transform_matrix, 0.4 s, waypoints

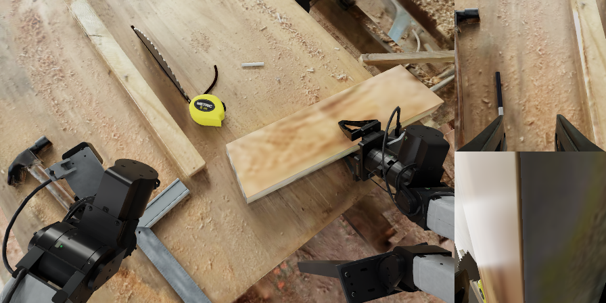R 297 -310 45, 78 21 -59, -58 -14 -80, 86. L 291 196 164, 69 21 -69, 37 -93 8, 37. Camera 106 19 701, 33 -8 -94, -24 -97 0
right matrix: 0.249 -0.577 0.778 0.297 -0.968 -0.138 0.207 -0.310 -0.013 -0.805 -0.593 0.045; gripper: 0.086
left matrix: 0.622 0.369 0.690 0.291 0.313 -0.926 0.213 0.196 0.718 0.083 -0.692 0.164; gripper: 0.037

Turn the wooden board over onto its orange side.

right matrix: 0.248 -0.518 0.818 0.267 -0.969 -0.140 0.205 -0.321 0.009 -0.844 -0.537 0.066; gripper: 0.087
left matrix: 0.737 0.374 0.564 0.297 0.330 -0.926 0.183 0.239 0.591 0.051 -0.805 0.144; gripper: 0.044
